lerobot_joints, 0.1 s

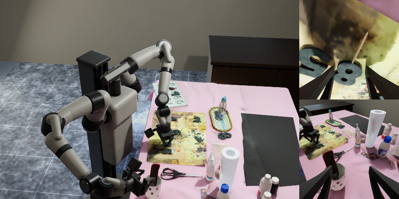R joints -70 92 -75 -96 77 -23 -80, 421 -270 234, 18 95 -27, 98 -19 1, 57. L joints -108 69 -125 -142 -5 24 -51, 233 146 20, -1 1 -100, -82 58 1, 48. Torso joints 440. Base. Camera 1006 -1072 1285, -48 67 -56, 81 58 0
{"right_j1.pos": -69.7, "right_j2.pos": 92.0, "right_j3.pos": -75.5, "right_j4.pos": -96.3, "right_j5.pos": 76.9, "right_j6.pos": -22.6, "right_j7.pos": -79.5, "right_grip.pos": 64, "left_j1.pos": -108.3, "left_j2.pos": 69.5, "left_j3.pos": -124.7, "left_j4.pos": -141.7, "left_j5.pos": -4.6, "left_j6.pos": 23.6, "left_j7.pos": -50.7, "left_grip.pos": 54, "t1.pos": 440.0, "forward.pos": 0.0, "left.pos": 0.0, "turn_left.pos": 0.0}

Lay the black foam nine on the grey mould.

{"right_j1.pos": -69.7, "right_j2.pos": 92.0, "right_j3.pos": -75.5, "right_j4.pos": -96.3, "right_j5.pos": 76.9, "right_j6.pos": -22.6, "right_j7.pos": -79.5, "right_grip.pos": 64, "left_j1.pos": -111.0, "left_j2.pos": 71.9, "left_j3.pos": -124.4, "left_j4.pos": -142.4, "left_j5.pos": -3.9, "left_j6.pos": 21.4, "left_j7.pos": -53.8, "left_grip.pos": 62, "t1.pos": 440.0, "forward.pos": 0.0, "left.pos": 0.0, "turn_left.pos": 0.0}
